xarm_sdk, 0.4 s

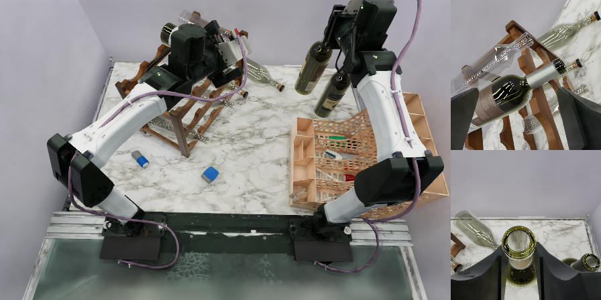R 486 -281 398, 98 0 -19, 1 -100 2, 29. L 417 32 357, 79 -56 -25, -57 -53 -63, 87. Camera -146 20 843, 47 -1 -88, 2 -100 2
right.set_servo_cartesian([486.3, -280.8, 397.5, 174.7, -78.8, 5.6])
right.set_gripper_position(281)
left.set_servo_cartesian([417.1, 32.3, 356.7, -111.9, -47.2, -108.6])
left.set_gripper_position(844)

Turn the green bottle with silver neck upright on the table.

right.set_servo_cartesian([565.6, -295.7, 341.0, 179.7, -72.8, 1.0])
right.set_gripper_position(0)
left.set_servo_cartesian([449.3, 115.0, 342.7, -123.4, -20.5, -112.9])
left.set_gripper_position(846)
